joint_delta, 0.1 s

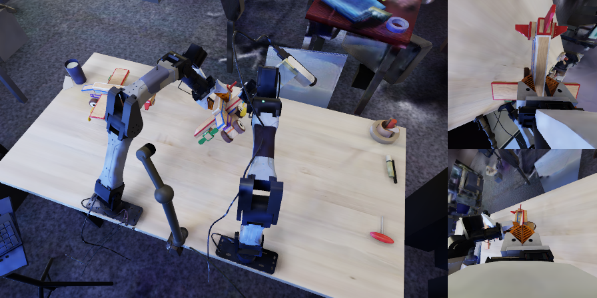R joints 12 89 90 -39 -13 34, 439 -109 292, 70 37 -60, -3 -84 -55, 0. L joints -16 125 120 -61 34 -57, 464 0 171, 17 -63 -76, 49 -62 62, 31. Camera -246 -248 1037, 51 17 -85, 32 -95 0

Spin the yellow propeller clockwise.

R445499490492445448500 L500500500499500500469
